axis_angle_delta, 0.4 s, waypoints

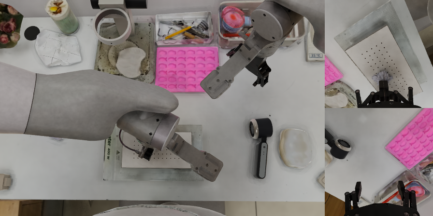R 399 -179 222, 0 -1 -100, 72 69 -1, 70. L 234 31 181, 1 0 -100, -88 48 0, 0. Camera 146 -9 878, 24 4 -97, 0 -100 -4

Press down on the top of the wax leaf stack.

right position: 0.0 0.0 0.0; rotation: 0.30 0.02 -0.95 0.1; gripper: 7.0
left position: -0.1 0.1 -0.9; rotation: 0.74 0.64 0.20 0.3
